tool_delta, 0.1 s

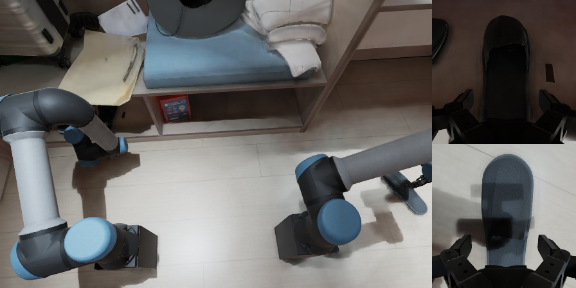R 935 1134 386, -4 100 8, 89 0 46, 85. L -631 1109 724, -4 71 70, 100 0 6, 85. Camera 1175, -1 89 46, 100 1 0

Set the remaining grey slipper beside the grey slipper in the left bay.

R501500516500500500501 L500500500500500500501
